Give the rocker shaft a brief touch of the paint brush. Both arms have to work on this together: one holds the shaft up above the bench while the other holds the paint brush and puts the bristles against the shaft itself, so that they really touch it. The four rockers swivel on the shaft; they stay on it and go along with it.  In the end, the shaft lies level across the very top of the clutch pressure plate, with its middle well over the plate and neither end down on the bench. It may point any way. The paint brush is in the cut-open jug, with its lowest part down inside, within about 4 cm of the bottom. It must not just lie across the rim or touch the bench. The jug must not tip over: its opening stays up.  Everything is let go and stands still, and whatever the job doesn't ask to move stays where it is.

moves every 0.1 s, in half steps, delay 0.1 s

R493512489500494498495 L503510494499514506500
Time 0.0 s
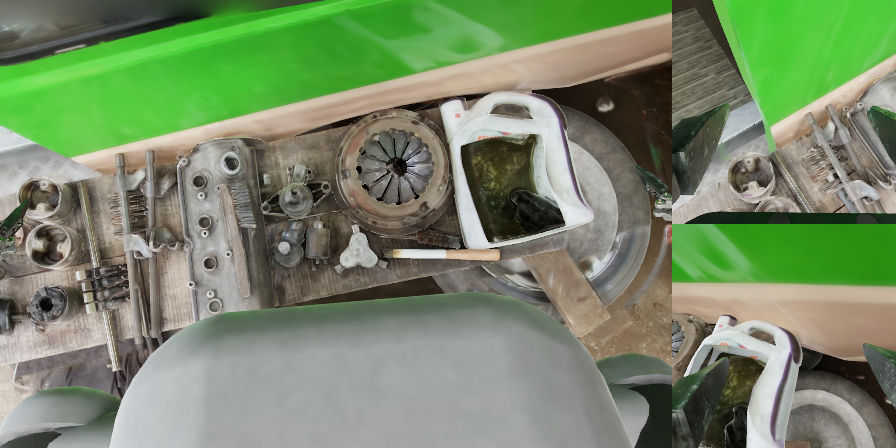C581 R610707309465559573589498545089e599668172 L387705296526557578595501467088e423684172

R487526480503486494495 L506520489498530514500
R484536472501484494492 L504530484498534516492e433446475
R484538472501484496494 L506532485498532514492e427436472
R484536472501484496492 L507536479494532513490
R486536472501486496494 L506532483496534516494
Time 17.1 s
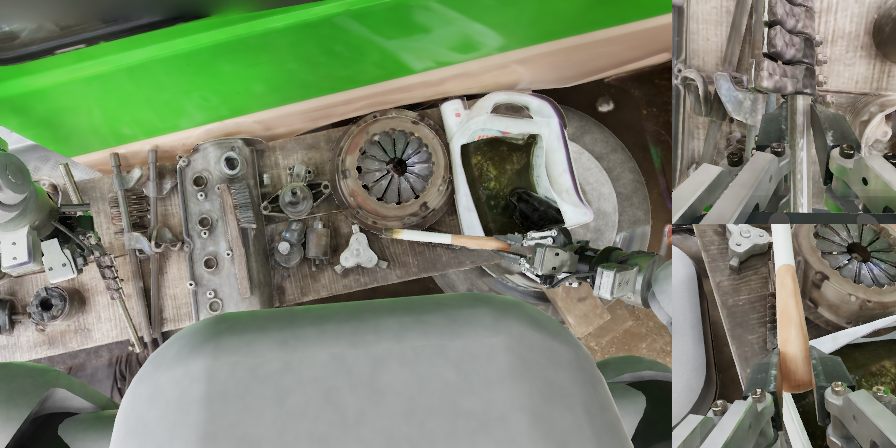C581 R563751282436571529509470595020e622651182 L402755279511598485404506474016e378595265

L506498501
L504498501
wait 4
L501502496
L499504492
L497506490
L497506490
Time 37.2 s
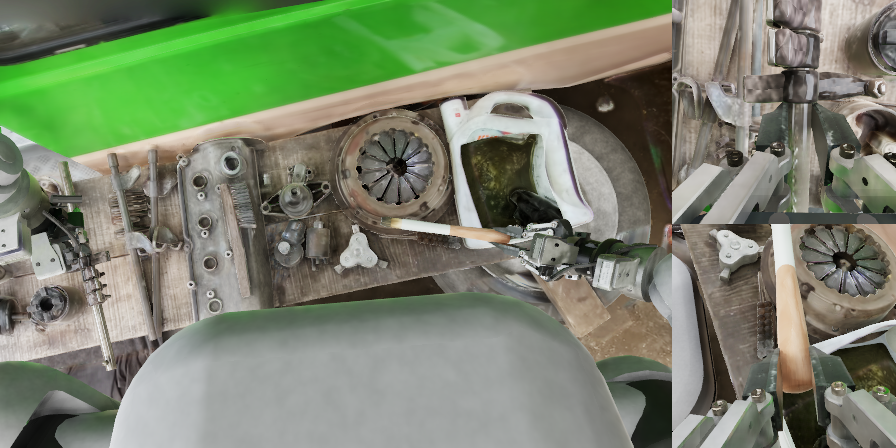C581 R561746285437572530512471595020e623650182 L401747277507597477404500472016e380589265

R495480507 L542456506e530456514
R497480510500502500490 L548464507
R496480512 L558466506
R497482510498502498490 L557470508
R499482510 L559480510
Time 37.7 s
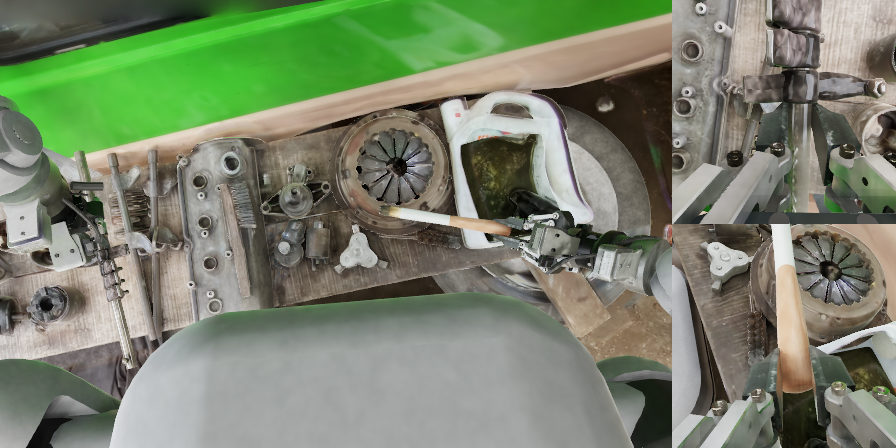C581 R560740288439573531515472595020e623649182 L414735279507597476404501472016e387580268

R497480510500502500490 L567488511500500498490
R497482510 L571492510
R497482508498504498490 L570494508
R497480510 L572496508
R495480509 L574496508499500496490
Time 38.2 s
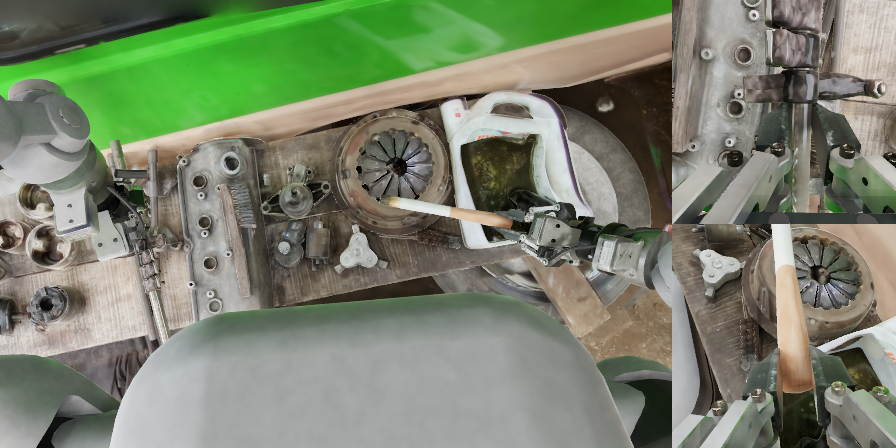C581 R560736290440574532517473595020e623649182 L428733282508597477404501471016e392578274

R497482510500502500490 L572496508e517512526
R496480512498504500490 L571498510e518516529
R496480512 L575498510
R496480512500502498490 L576498508
R496480512 L576500508500502498490
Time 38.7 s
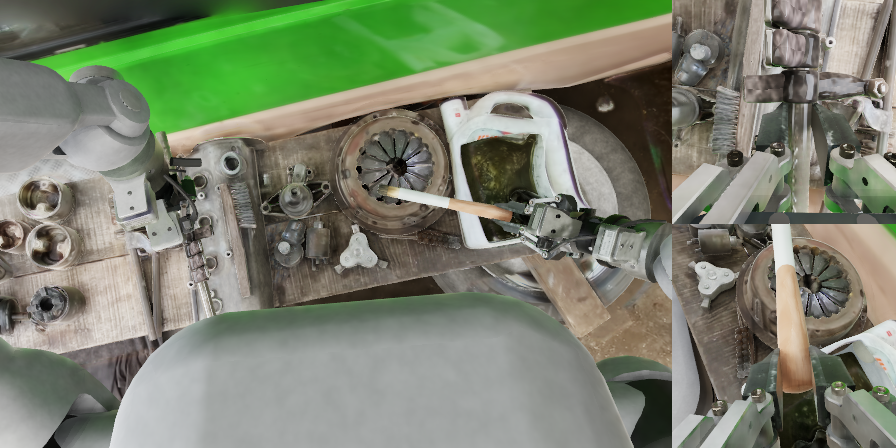C581 R559732292442575533520474595020e624649183 L447732285509597476404502471016e400581283

R495478509500502498490 L574502508e526518530
R496480512 L571504510501500496490e522522527
R494478511498502500490 L575504512
R496480512 L573504512
R496480512500502498490 L573506512503500496490
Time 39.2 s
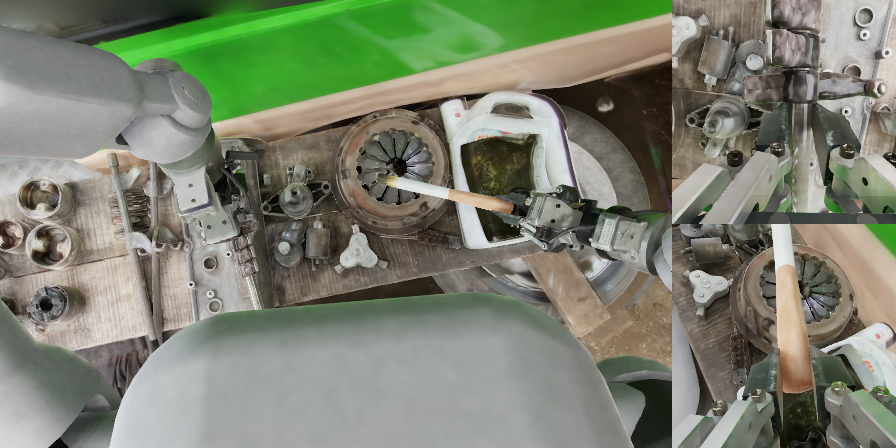C581 R558727294443575533522475594020e625649184 L463733287511597477404504471016e407584290

R498480512 L573508510e528528528
R494478511500502500490 L574508508
R494482511 L575508510501500496490
R490482511500502498490 L577508513
R490484511 L573508512501498496490e521542523
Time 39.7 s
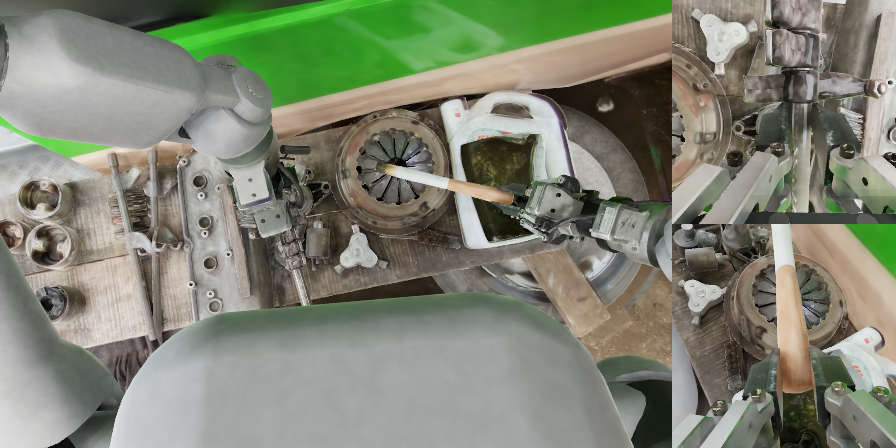C581 R557723297445576534524476594020e625650186 L482735290513597478405506470016e417591298

R483486510500502498490 L575508510e513550522
R478490511498504498490 L577510511
R473492508498504500490 L578508509501500496490
R464496509498504498490 L577508513e524550519
R455500508498506498490 L575508512501498496490e518560517
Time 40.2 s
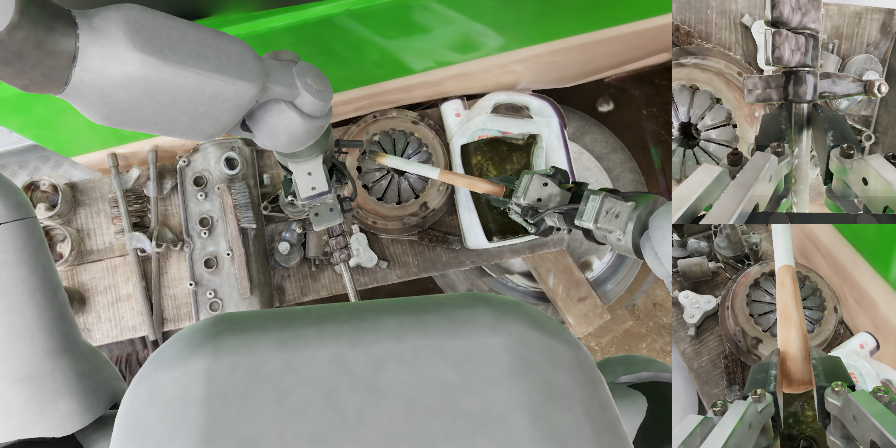C581 R552721299448578535529477593020e627652190 L499737293513597479405507471016e425600304

R461498505 L565504509
R465504503498502500490 L557502510
R473510506 L551502511e517544510
R471508504500500498490 L549500511e505552507
R486516502 L532500502
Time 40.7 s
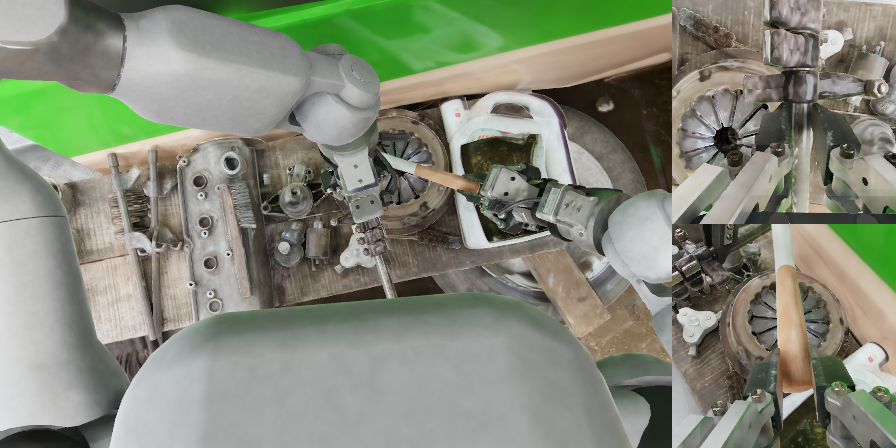C581 R544722301450579536531478592020e628655194 L511738296515597479405508470016e429609306

R492522499 L514498502
R498524500 L506498501
R500514500 L508498499e482534496
R500512500 L508498499e478540495
R500514502 L511498495
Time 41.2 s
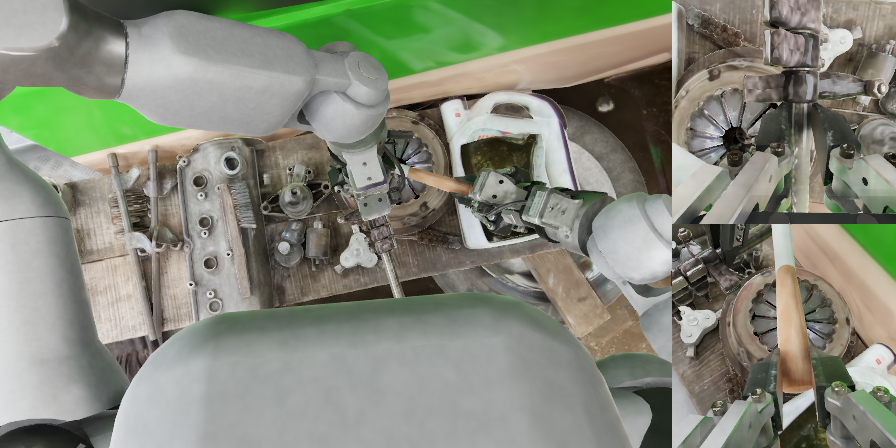C581 R542726301450579536531477592020e628656196 L513739296516596479405509469016e427615306

R500514500 L504498501
R500512502
R502514500 Le484528496
R502514500 Le484530496
R502512500
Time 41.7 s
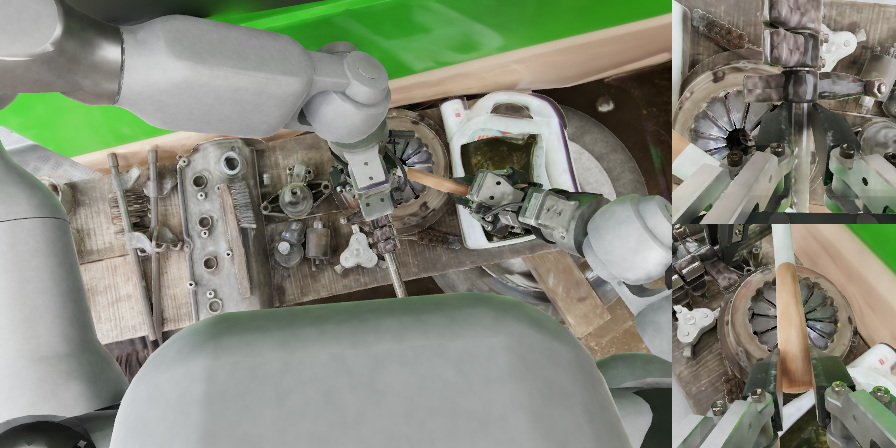C581 R542729301450579536531478593020e627657196 L514738296516596478405509469016e425618306

R502508500
R502504500
hold
hold
hold
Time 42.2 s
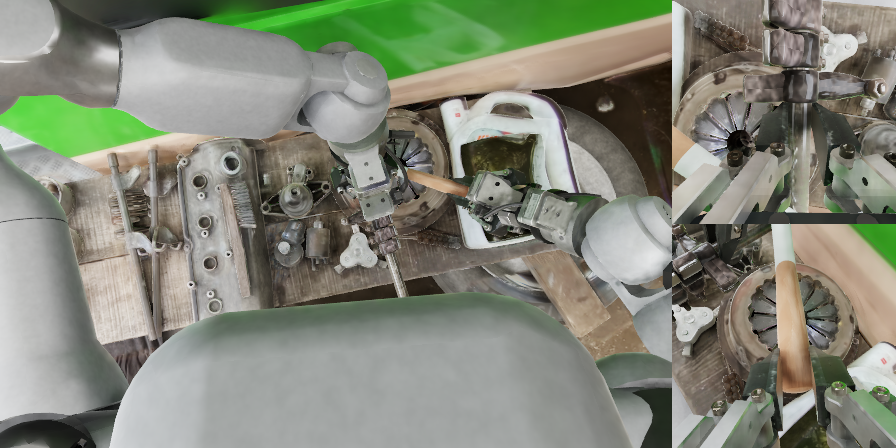C581 R542730301450579536531477592020e627657196 L514738296516596479405509469016e424620305

hold
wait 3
R529494496500506500490 L503504508500486500490
R558486490500512500490 L503506519500472498490
R548488490500510500490 L504504513500478498490
R548494488498512500490 L504506513500476498490
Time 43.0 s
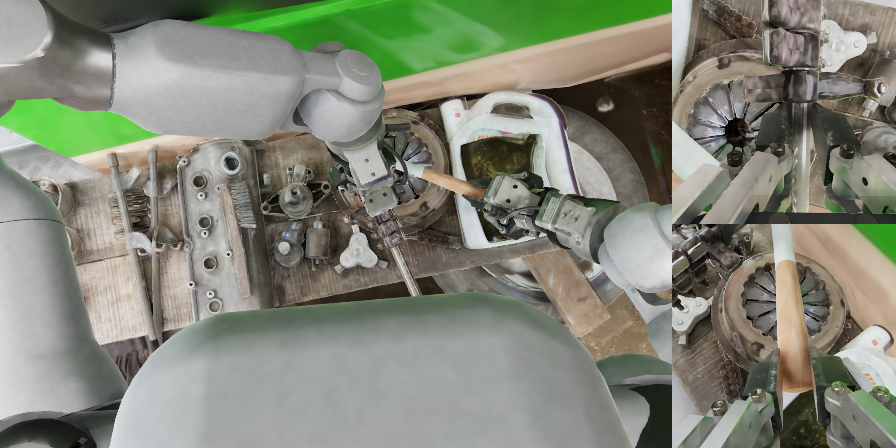C581 R549729300452579538535477591020e626654190 L514739299519596481409509459016e422621305

R559496484498516500490 L508508513501470496490
R544498488498512498490 L505506509500480498490
R543508484496516497490 L505504507500480498490
R553516481496522497490 L508504513501472496490
R545516482496518497490 L505504511500478498490
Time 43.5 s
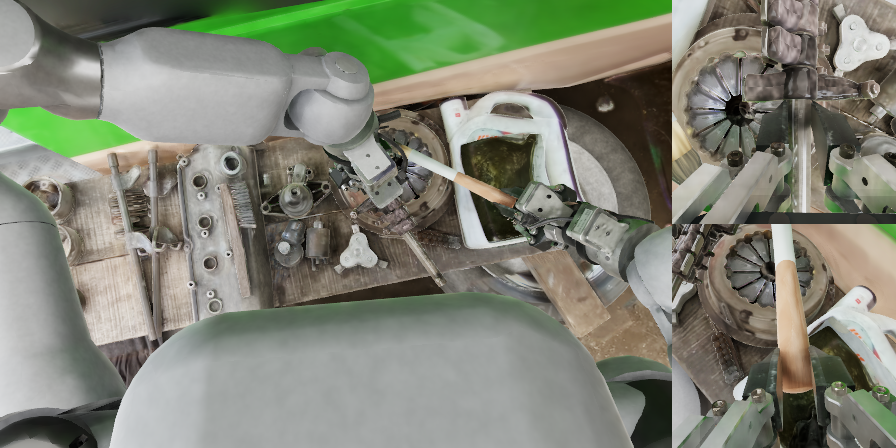C581 R561730297458580543546479586020e621650180 L515741303524596487421511439016e419625303

R547518482497518495490 L505506509500478498490
R557520480497522495490 L510506514501472496490
R545516482496516497490 L507504511500480498490e500494500
R549516482496518497490 L507506509500478498490e506488503
R559520480497522495490 L504512517502472498490
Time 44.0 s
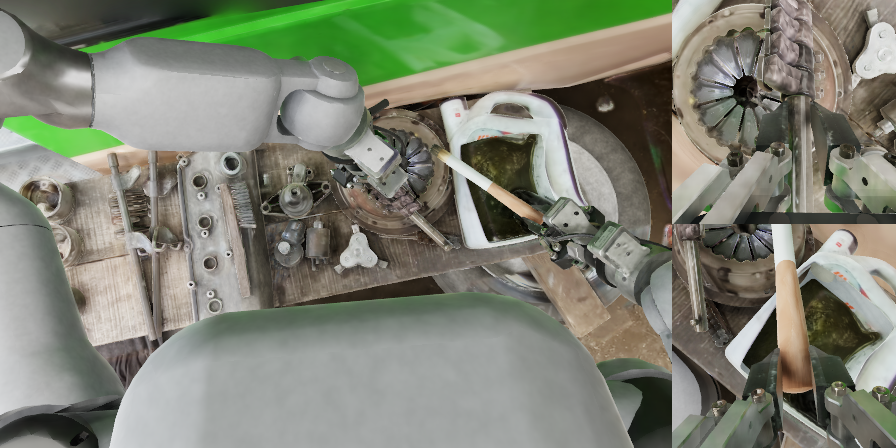C581 R573735292468583546559479578020e614648171 L516742306528596493437513423016e416628302

R547518482494518497490 L500510512500480498490
R543520482494518497490 L500522502498486500490
R551524483497524495490 L503534505500486500490e521498509
R543534480493524495490 L505542509500490500490e532492515
R526538483493520495490 L500538512499496504490
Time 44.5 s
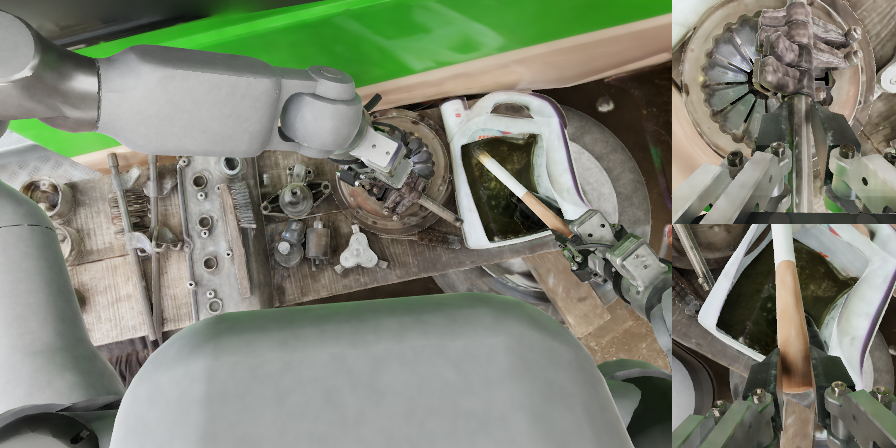C581 R586741287480586547572480567020e608648165 L518747309530595499452514414016e417629302

R499542494493516495490 L506530529
R500500500500500500490 L500500500500500500490
R500500500500500500490 L500500500
R515506496497506495490 L497502492
R496506499 L506504503
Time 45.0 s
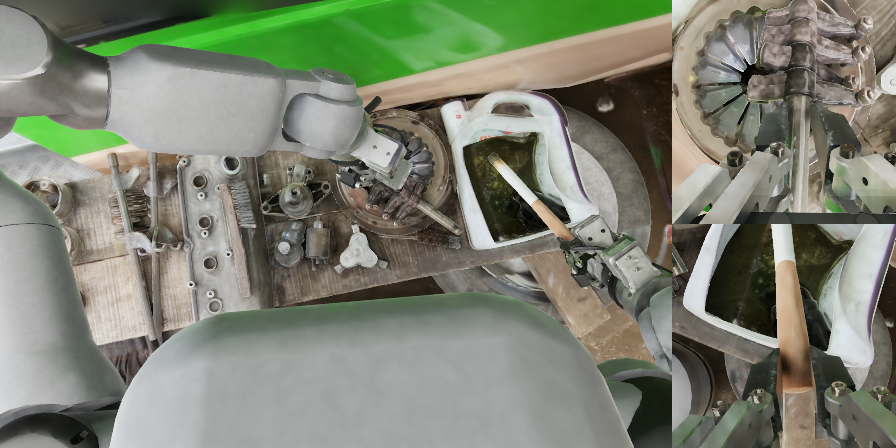C581 R590746285487588545577480561020e606650164 L518749310530595498452513413016e419629303

R495498503
R495498503
R498498502
hold
hold
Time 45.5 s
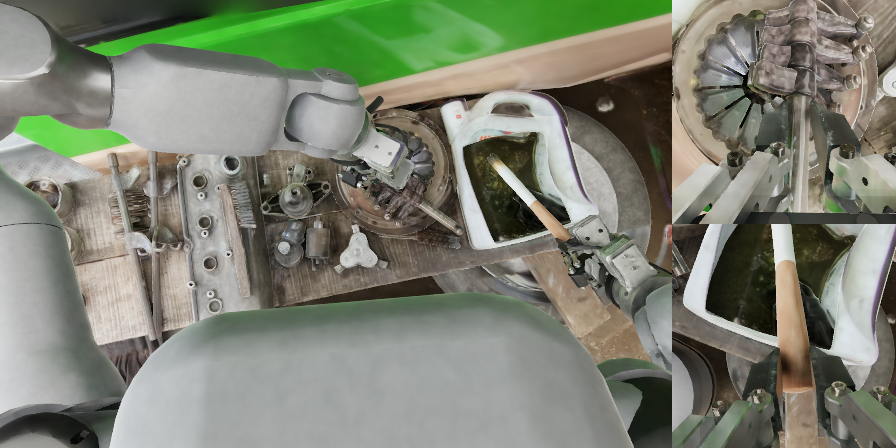C581 R589747285488589545577480561020e606651165 L518749310530595498452513414016e420629303

hold
R498502502 L501502504500502502490
R495506503 L501504508500504502490
R495510503498500498490 L500504512500506500490
R498512502 L498504512e519476509
R495510503 L498504514500504502490e523474511
R496512501498498498490 L498504516502506502490
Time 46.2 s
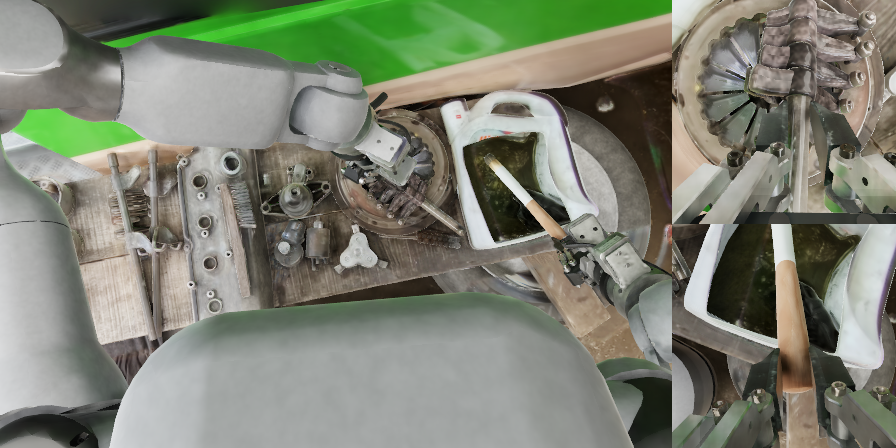C581 R588748285488589544577480561020e606652166 L520750311530595496448513415016e423627304

R498512502 L498506516502506500490
R497510504498500498490 L498506516
R498510502 L498506516502504502490
R498506502 L498504512
R498508502498500498490e492516503 L498504512
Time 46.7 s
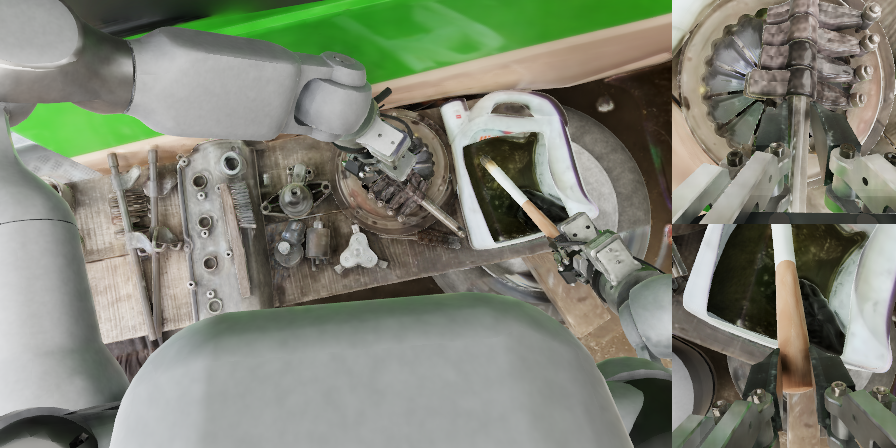C581 R587750286489590543577480561020e607654167 L520751313530595495444513418016e426626305

R500510502e491518505 L499506510500502500490
R494510503 L499510510
R498508500 L497508508
R498508500498500500490 L497508506500502502490
R498508502 L499510504500504500490
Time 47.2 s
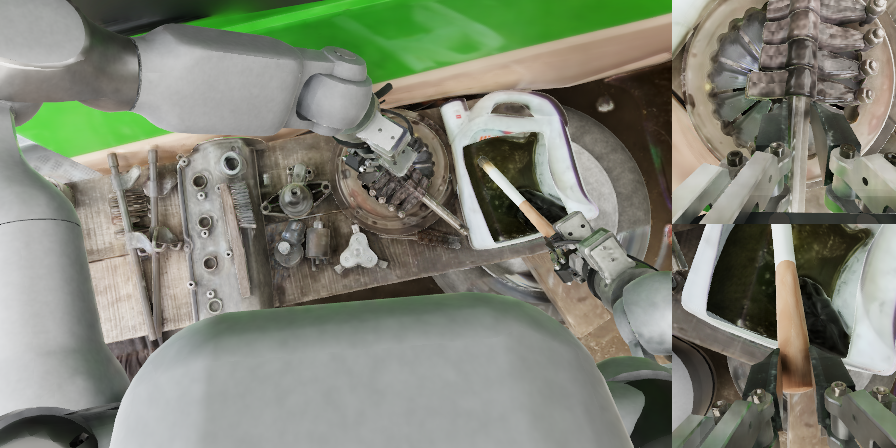C581 R587752286490590542577480561020e606657168 L520752315530595494443513419016e427626306

R498510502496500497490 L499512506
R498508502e490516503 L497510504500502502490
R498506502e484518498 L498510502
R498508502 L500510502
R498510502 L498512502500502500490
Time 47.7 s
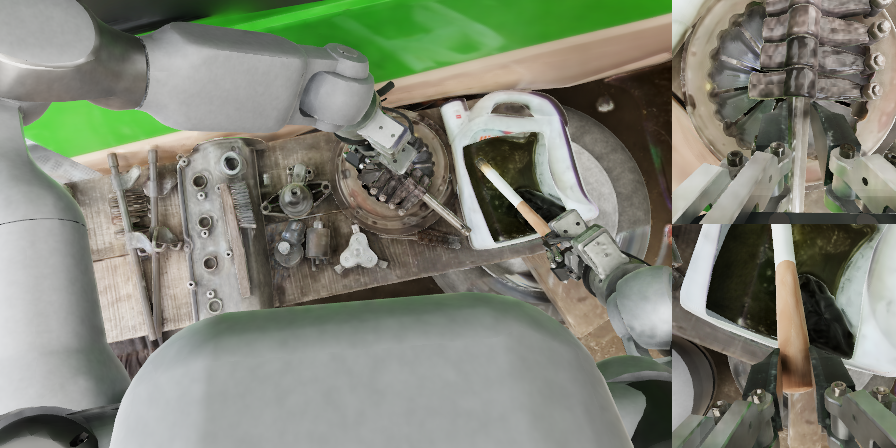C581 R586754286491591540576480562020e605659169 L520754317529595494441513420016e428627306

R498506500 L498510500
R498506500498502498490 L498510500
R500508500e482518500 L498512500
R496508501e478520499 L498512500
R496510501500502500490 L498512498
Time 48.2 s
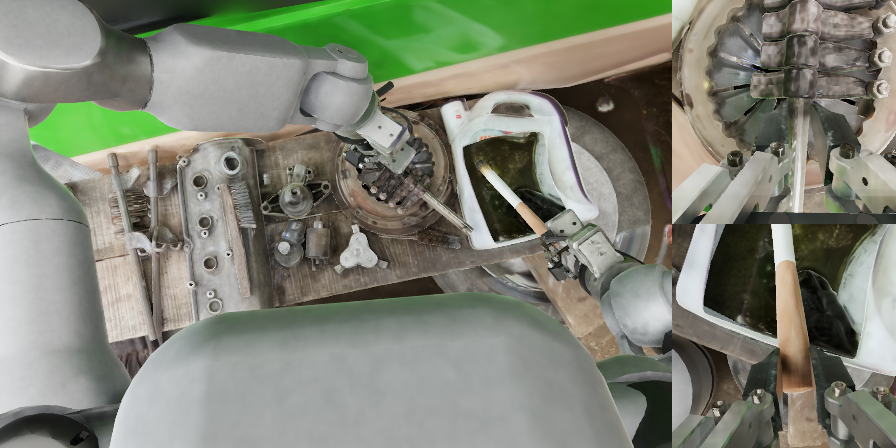C581 R586756286492592540577480561020e603662169 L520756317529595494441513421016e429628306

R498512502 L498510498
R496508499498502500490 L501508496
R498504500 L501510496
R500500500 L500500500
L500500500
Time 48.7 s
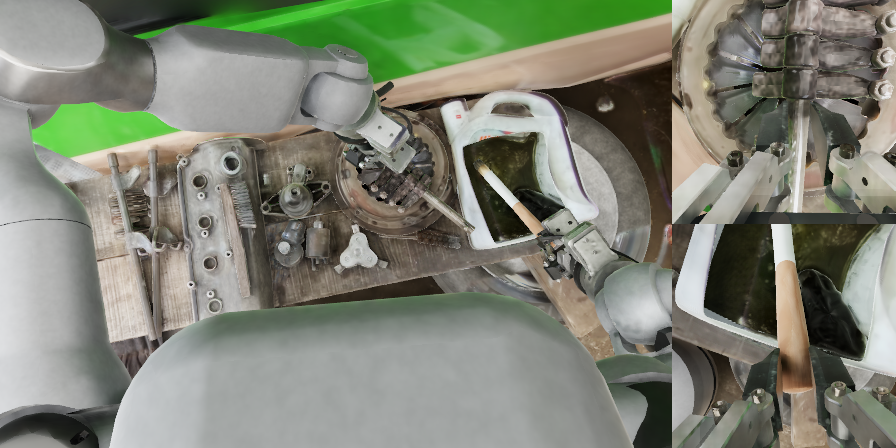C581 R585757286493592539577481560020e601664169 L521757318530595494441514421016e429629306

hold
hold
R500500500500500500520 L498502498500500500520
R500500500500500500520 L498502498500500500520
R500500500500500500518 L498502498500500500518
R500500500500500500507 L498502498500500500507
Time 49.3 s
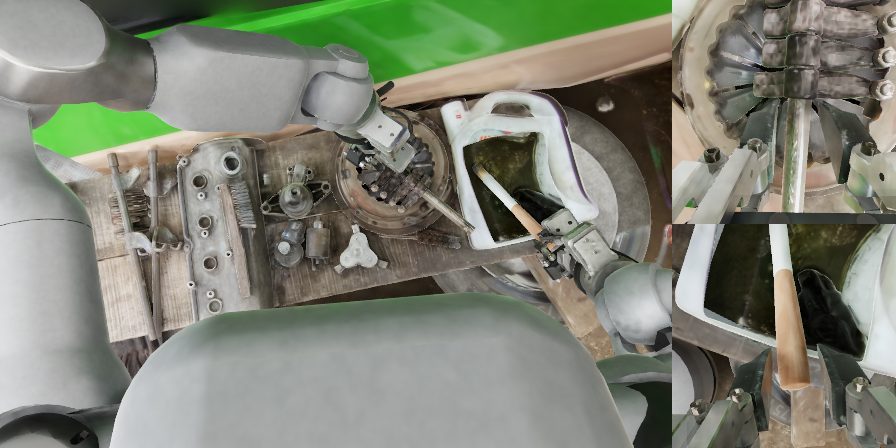C581 R585757286493592539577481560035e601663169 L521757318530595494441514421031e429629306

hold
hold
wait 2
R501474490504500503500 L485472504
R505450478507498505500 L473444508
R526452475509498507500 L471428502
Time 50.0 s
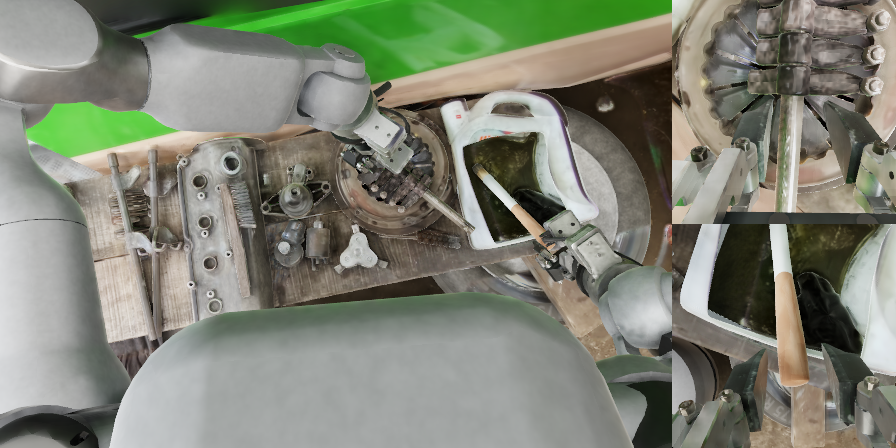C581 R585754286491591541577481560039e600662167 L518754318529595494441513421035e427627306

R543468478507498505500 L479430489
R551480479506500503500e478474471 L482440481
R545488482504500503500e477484479 L486452484e465480487
R540492487504502503500 L488462486e469488488
R534494490504502503500 L494468487
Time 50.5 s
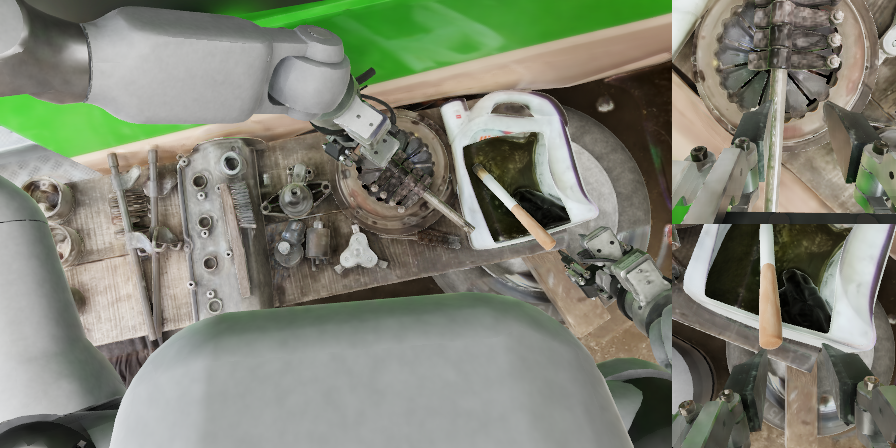C581 R593747281486587546577480561039e596653160 L513740316529595494441514420035e418617303

R525498491 L495472491
R521498493502500502500 L495478493
R517498496 L495482493
R517500494 L497484495
R511500495502500502500 L498486498
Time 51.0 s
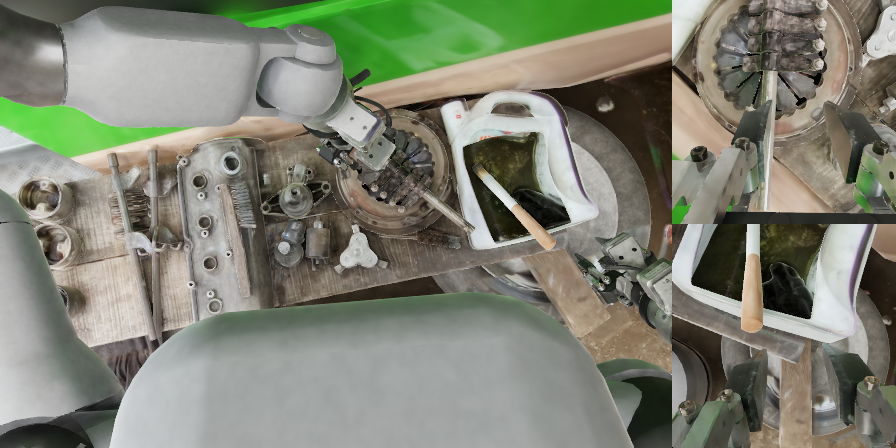C581 R599745280484586548577481561039e596652158 L511735313530595494441514421035e415615302

R510498497 L496488497
R513500496 L496488497
R510498497 L496486497
R506500497 L498490498
R504500499 L500494500
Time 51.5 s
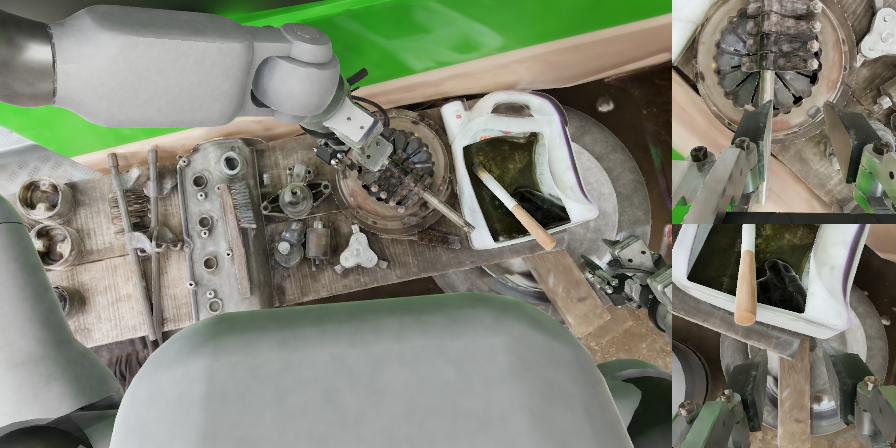C581 R601745279483586549577481560039e595651158 L510733313530595494441514421035e413613301

hold
hold
hold
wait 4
L474498486500506502494
L447498473501510504494
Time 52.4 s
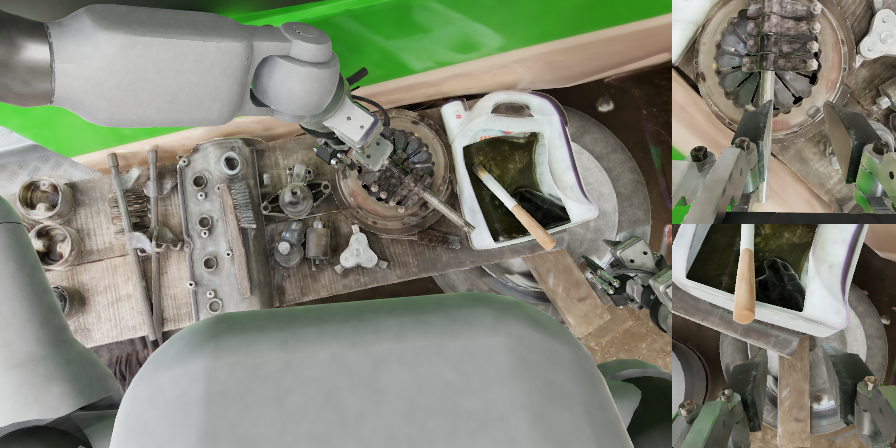C581 R601745279483586549577481560039e596651158 L509732312530595494440514421034e412612300

L432498464501512504500
L457500472500508502500
L457500474499508504493
L446498468501512504494
L432498462501512504495
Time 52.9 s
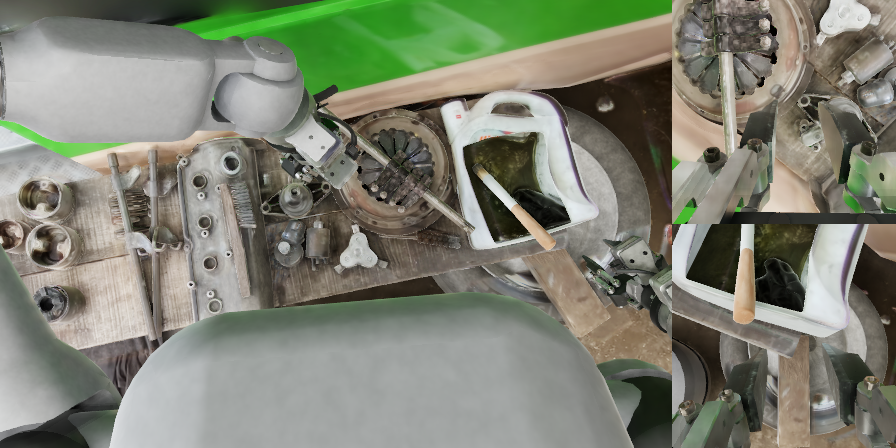C581 R601745279483586549577481560039e596651158 L497731306526596493433513427026e405608296

L457500472500508502500
L459500472500508502493
L446498470501512504494
L432498462501514506495
L459498474500508502500
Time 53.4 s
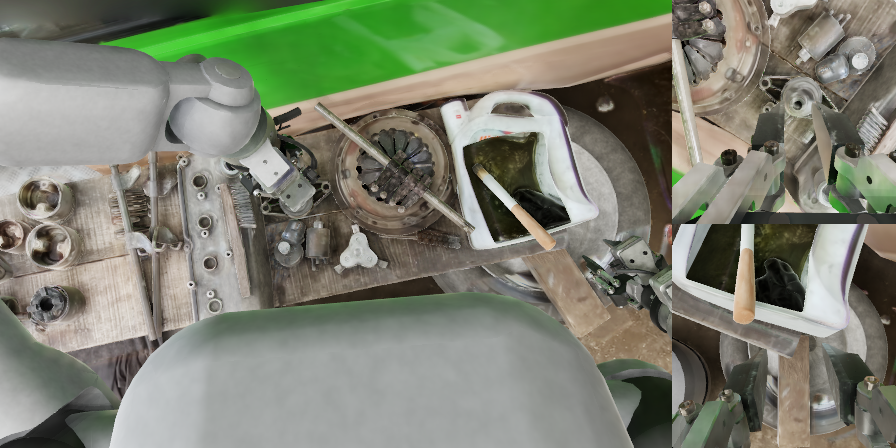C581 R601745279483586549577481560039e596651158 L483731300522597492426512433018e396603289

L459500472500508502493e470498472
L444502468501512504493
L435502457499512504495
L462500471500508502500
L461502472499508504500
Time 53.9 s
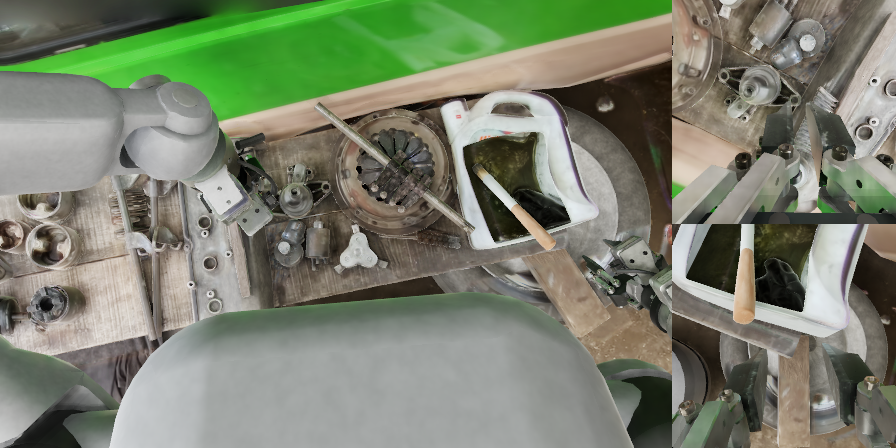C581 R601745279483586549577481560039e596651158 L469731292519598491420510440011e387600279

L448504467501512504500
L435506457499512504500
L460504468498508502500
L462506471499508504500
L448508467501512504500
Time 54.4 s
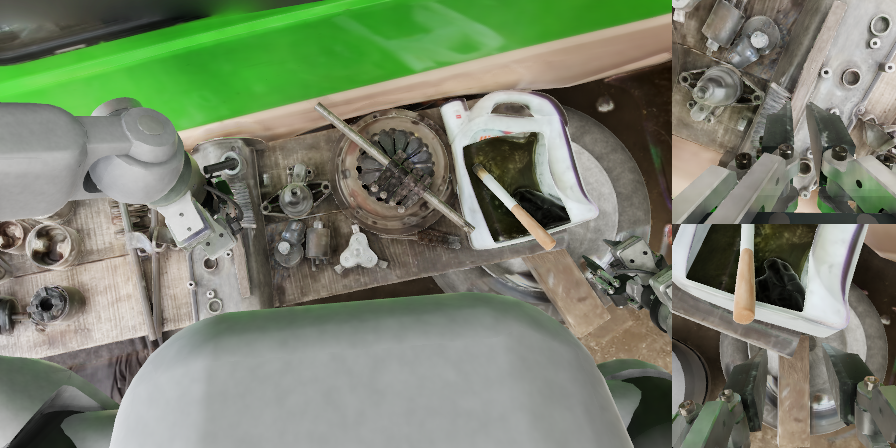C581 R601745279483586549577481560039e596651158 L458732286515598491415508447011e381598272

L438510453499512504500e461504444
L462506469500508502500e475506462
L466508469500508502495
L450510465501512504495
L440512453499512504500
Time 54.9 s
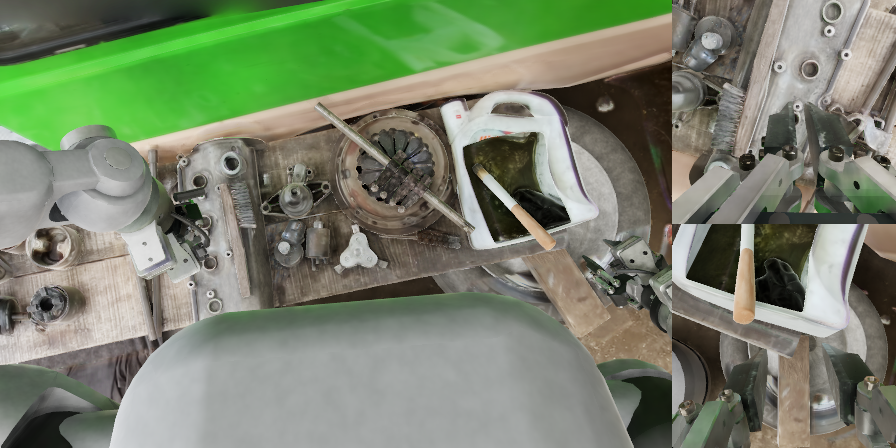C581 R601745279483586549577481560039e596651158 L446734278511599491410506456007e375598262

L464506467500508502500
L464510469499508504500
L450514465501514504500
L444516454499512504500e472516425
L451530459499510504496e477522444
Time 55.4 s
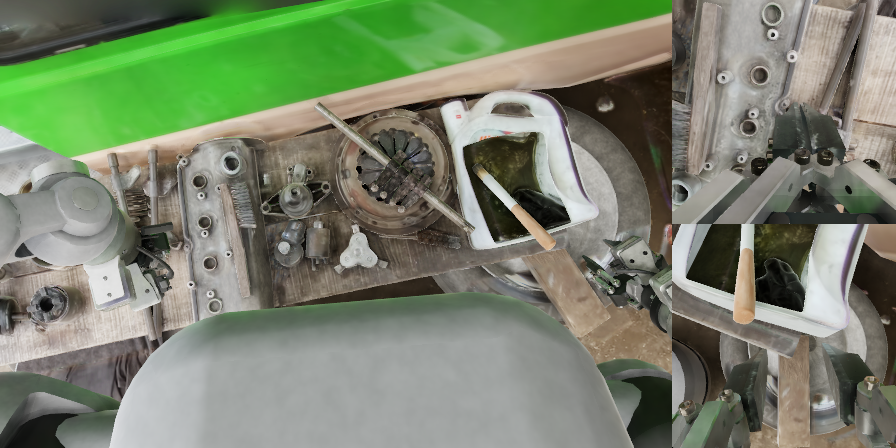C581 R601745279483586549577481560039e596651158 L433737270506599492406503466003e370599250

L459544464500510502500
L470536472498506502500
L479544477498502502500
L486552486500504502500
L484552482
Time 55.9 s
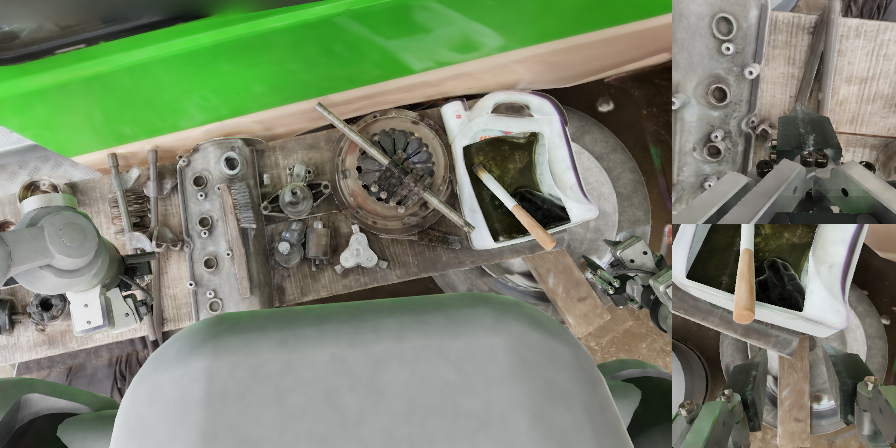C581 R601745279483586549577481560039e596651158 L424748263504600492404501473000e367604245

L491530491
L491524493500504500500
L493526495
L491526491
L495522493500502502500
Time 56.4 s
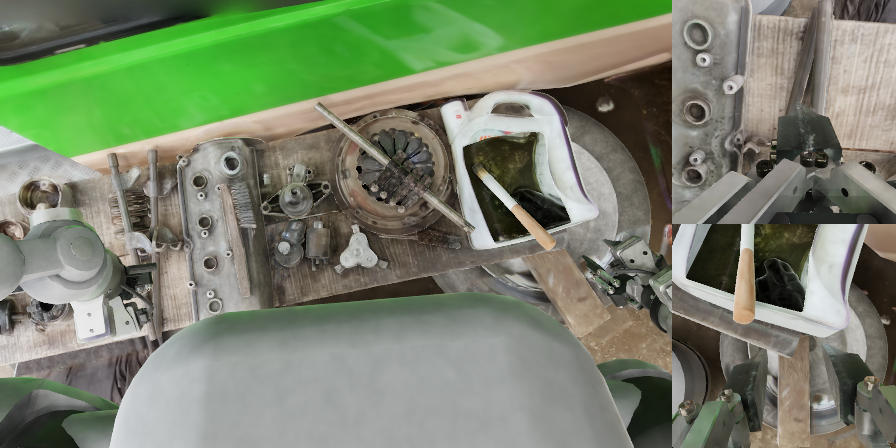C581 R601745279483586549577481560039e596651158 L422755262503600492403501474000e368608250

L496518497
L497514495
L496512497
L496512497500502500500
L496512497
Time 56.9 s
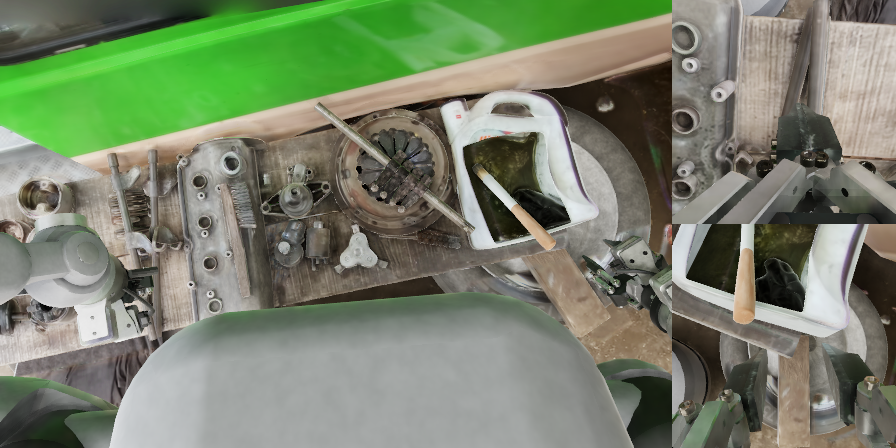C581 R601745279483586549577481560039e596651158 L422758261502600492403500475000e369610252

L497512495
L498508498
L500504498
hold
hold
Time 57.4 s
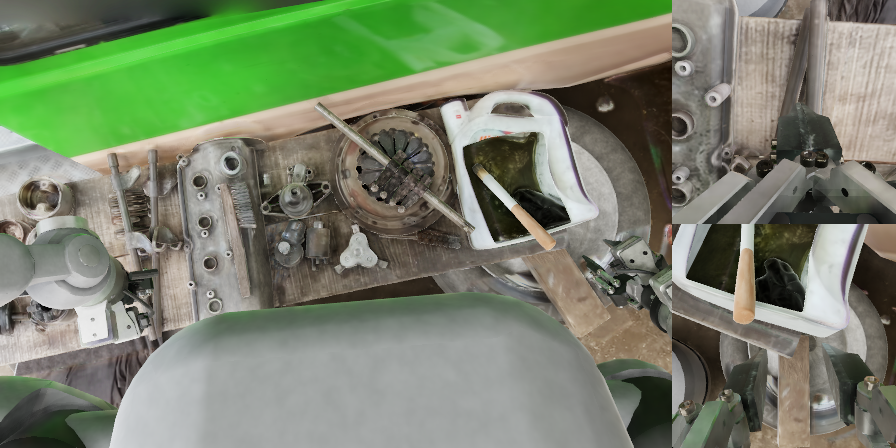C581 R601745279483586549577481560039e596651158 L421760261502600492403500475000e369611254

hold
L500520500498502500500
L498538498
L496544497500502502500
L497544494
L493532495
L487518494
